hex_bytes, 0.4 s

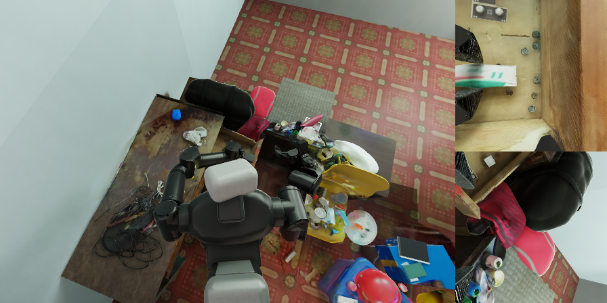R 310 1040 398, -28 58 76, 94 -1 35, 92. L 45 1330 367, 6 100 -2, -38 1 -93, 31. Camera 1162, -1 95 31, 100 1 0

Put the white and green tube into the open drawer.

8008008008008008000008097FD8567F07FD80A876
